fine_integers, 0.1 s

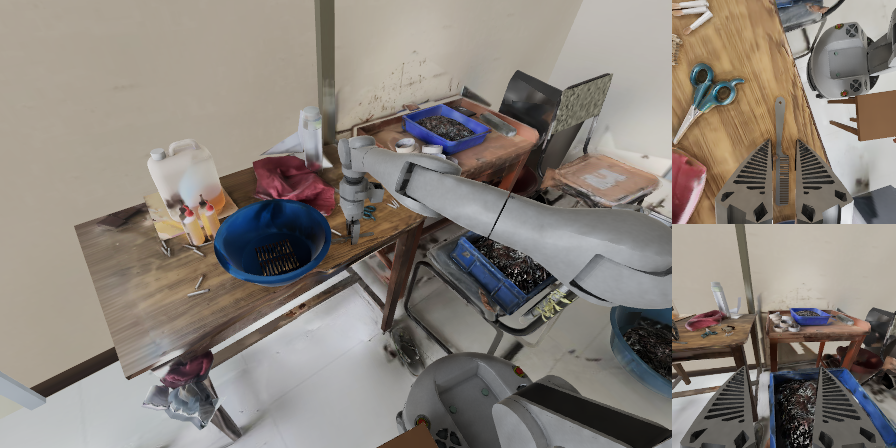R 335 -248 122, 92 3 -38, 3 -100 -1, 119. L 626 324 15, 0 0 -100, -99 15 0, 41. Camera -70 685 792, 68 -29 -68, -40 -92 0
33513,-24829,12185,-25911,-239,-17357,11894,62570,32351,1527,20486,-23809,-38,4118

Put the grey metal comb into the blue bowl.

33513,-24829,12185,-25911,-239,-17357,11865,62883,32206,1519,20505,-23872,57,3976
